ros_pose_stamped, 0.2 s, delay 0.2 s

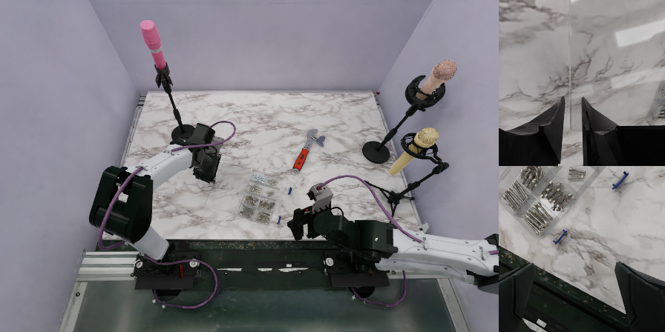R 121 -124 95, 67 46 -59, 42 -88 -21, 81. L 288 177 49, 27 -20 -94, -30 -95 12, 17. Camera -118 45 840, 50 -1 -86, -1 -100 1
right_pose: {position: {x: 0.1209, y: -0.1243, z: 0.0946}, orientation: {x: -0.878, y: -0.149, z: -0.413, w: 0.192}}
right_gripper: {position: 0.0807}
left_pose: {position: {x: 0.2883, y: 0.1767, z: 0.0490}, orientation: {x: 0.975, y: -0.139, z: 0.151, w: 0.082}}
left_gripper: {position: 0.0168}

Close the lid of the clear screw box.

right_gripper: {position: 0.0802}
left_pose: {position: {x: 0.2881, y: 0.1760, z: 0.0319}, orientation: {x: 0.975, y: -0.139, z: 0.150, w: 0.083}}
left_gripper: {position: 0.0164}
